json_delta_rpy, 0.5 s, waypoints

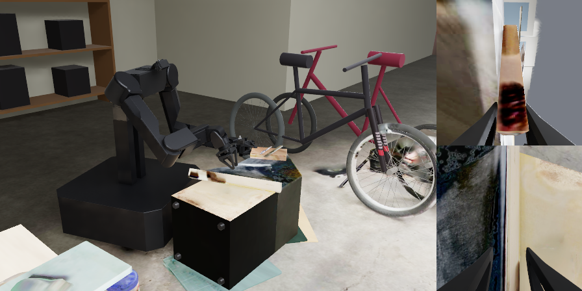R 482 -67 91, 50 -1 -87, -2 -100 0, 39. L 474 357 15, 93 -35 1, -1 0 100, 31. Camera 982 -1671 802, -32 88 -34, 94 34 0

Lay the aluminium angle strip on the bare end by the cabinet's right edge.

{"right": {"rotation": {"roll": 0.0, "pitch": 0.1, "yaw": 0.0}, "grip": 0.40}, "left": {"position": {"x": -0.9, "y": 1.4, "z": -1.0}, "rotation": {"roll": 0.0, "pitch": 0.4, "yaw": 0.6}, "grip": 0.60}}
